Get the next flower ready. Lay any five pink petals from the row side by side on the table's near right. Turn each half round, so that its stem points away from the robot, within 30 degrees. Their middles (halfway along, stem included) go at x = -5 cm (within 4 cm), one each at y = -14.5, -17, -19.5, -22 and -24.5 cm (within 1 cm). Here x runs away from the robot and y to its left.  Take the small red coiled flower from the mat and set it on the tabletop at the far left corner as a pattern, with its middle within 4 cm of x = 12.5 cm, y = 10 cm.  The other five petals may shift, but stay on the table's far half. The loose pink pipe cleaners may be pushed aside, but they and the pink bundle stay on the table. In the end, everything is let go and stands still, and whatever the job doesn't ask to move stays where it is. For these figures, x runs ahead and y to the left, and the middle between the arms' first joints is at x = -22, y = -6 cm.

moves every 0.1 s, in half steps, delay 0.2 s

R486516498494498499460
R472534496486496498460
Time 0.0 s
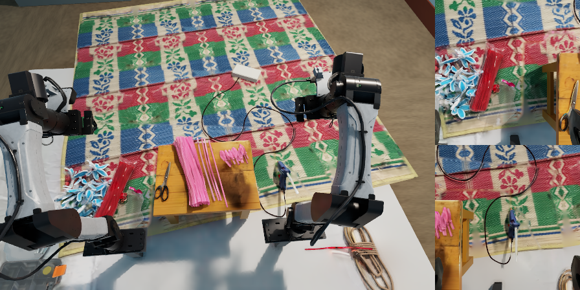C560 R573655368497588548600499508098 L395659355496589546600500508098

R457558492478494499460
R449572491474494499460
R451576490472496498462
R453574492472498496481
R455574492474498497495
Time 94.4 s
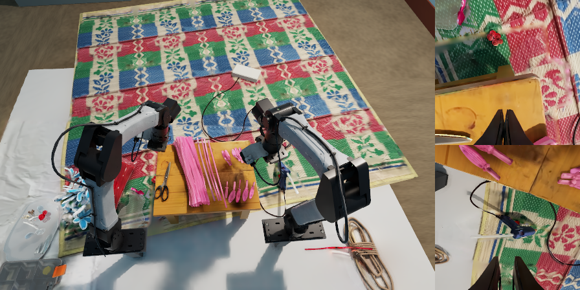C560 R542699349500600499458501591013 L439724373475597505511498599003

L500502498
hold
L500502500500500500506
L478502497499496496540
L458502495497494490540
L433506491496490481540
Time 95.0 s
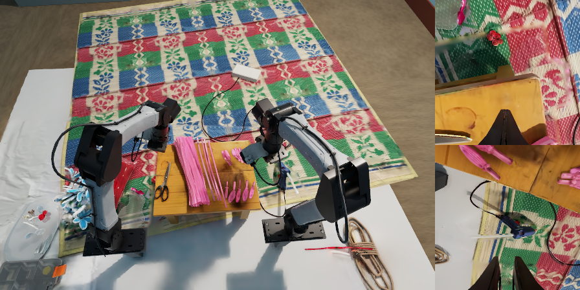C560 R542699349500600499458501591013 L439724373475597505511498599008

L420504494497486473529
L428504499500488472521
L441522500502492472507
L454542500504496472500
L460552501503498474500
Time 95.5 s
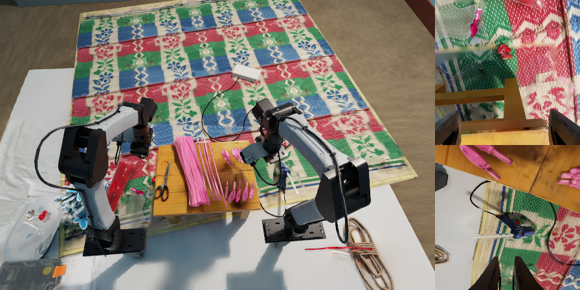C560 R542699349500600499458501591013 L423726371482598499500501600067

L471562506506496473500
L482572514508496473500
L490580513507496475500
L503594510505494474500
L511600511506492473500
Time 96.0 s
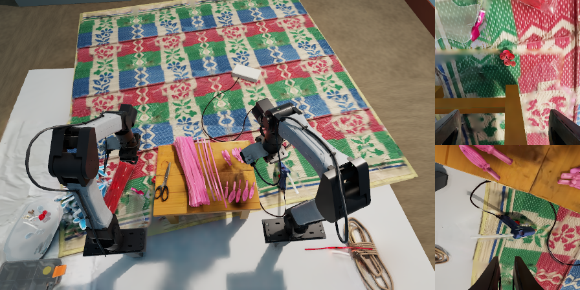C560 R542699349500600499458501591013 L413735369495600498494502600067

L516598514506490473500
L516598514507490475500
L518598515507490477500
L517594512507492479500
L521596513506494483500
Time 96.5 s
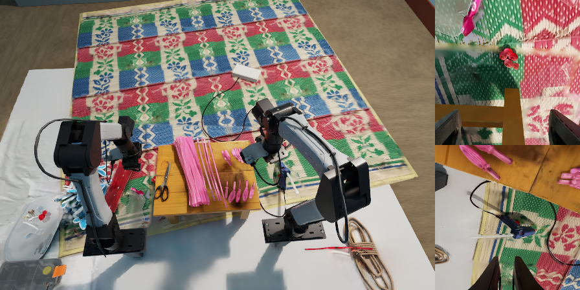C560 R542699349500600499458501591013 L413753369506600497489503599067

L522594513508494487500
L523588511507496491500
L521564509505496493500
L521554509505496493500
L525546509505498493500
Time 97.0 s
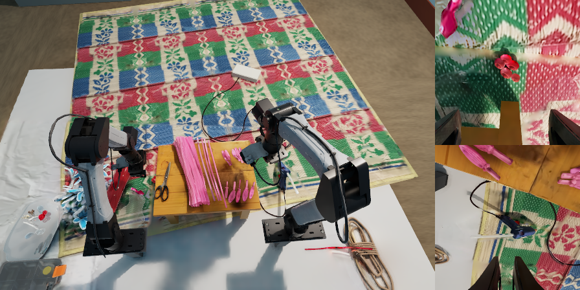C560 R542699349500600499458501591013 L414770369512599498486503599067

L527548508503498492500
L526544505503498494500
L523538507503498494500
L521532509503498494500
L519530507503498494500
